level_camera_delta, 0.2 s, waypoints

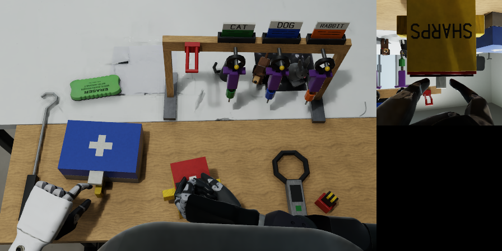R 12 737 257, -20 34 92, -98 -1 -21, 28, tips 7 105 158, 6 154 174, 0 109 113, -18 110 112, -34 114 112. L -197 775 237, 61 58 53, 21 -77 60, 28, tips 15 93 167, 16 144 174, 13 100 115, 31 105 113, 47 106 109. Camera 872, 0 89 45, 100 0 0

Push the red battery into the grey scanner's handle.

R503493492500500500506t500500500i500499500 L508495502505502504510t500500500i500500500
